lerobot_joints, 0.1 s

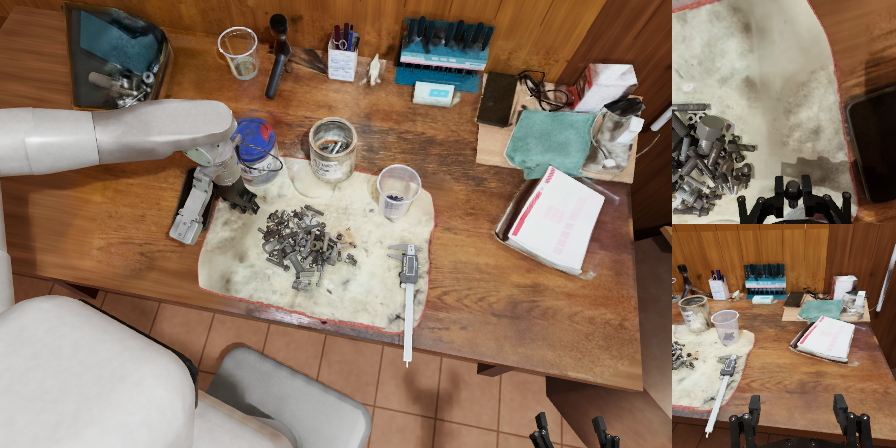R joints -45 15 69 -121 35 25 68, 252 -440 250, 90 35 -27, 36 -93 -2, 70. L joints -96 43 115 -89 14 -41 -63, 427 208 61, -1 0 -100, 1 100 0, 17. Camera 118 -151 949, 36 16 -92, 41 -91 0
{"right_j1.pos": -44.6, "right_j2.pos": 15.4, "right_j3.pos": 69.3, "right_j4.pos": -121.0, "right_j5.pos": 35.5, "right_j6.pos": 24.9, "right_j7.pos": 68.4, "right_grip.pos": 100, "left_j1.pos": -96.5, "left_j2.pos": 42.5, "left_j3.pos": 115.1, "left_j4.pos": -89.4, "left_j5.pos": 13.7, "left_j6.pos": -40.9, "left_j7.pos": -62.9, "left_grip.pos": 24}

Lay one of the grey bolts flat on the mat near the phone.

{"right_j1.pos": -44.6, "right_j2.pos": 15.4, "right_j3.pos": 69.3, "right_j4.pos": -121.0, "right_j5.pos": 35.5, "right_j6.pos": 24.9, "right_j7.pos": 68.4, "right_grip.pos": 100, "left_j1.pos": -95.9, "left_j2.pos": 42.5, "left_j3.pos": 115.2, "left_j4.pos": -89.0, "left_j5.pos": 14.3, "left_j6.pos": -40.7, "left_j7.pos": -62.3, "left_grip.pos": 14}
